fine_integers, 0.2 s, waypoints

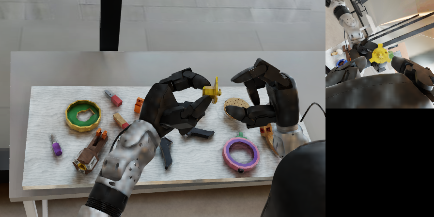R 302 -27 263, -5 100 0, 39 2 92, 45, tips -23 71 125, -21 124 117, -53 60 56. L 305 15 258, -19 -80 56, 98 -15 11, 17, tips 1 71 126, 1 94 129, 42 40 58. Camera -135 202 780, 61 -16 -78, -8 -99 14
30238,-2666,26286,-3520,-19902,-19714,4545,-2262,7088,12541,-2106,12399,11726,-5334,5990,5640,30550,1535,25798,8908,6172,-15196,1678,142,7057,12594,68,9397,12934,4234,4038,5842

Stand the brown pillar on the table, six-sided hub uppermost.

30229,-5559,26876,-3476,-19914,-19718,5139,-2250,7143,12535,-2097,12370,11722,-5334,5990,5639,30575,1556,25811,8890,6166,-15188,0,142,7056,12594,75,9425,12944,4234,4038,5841
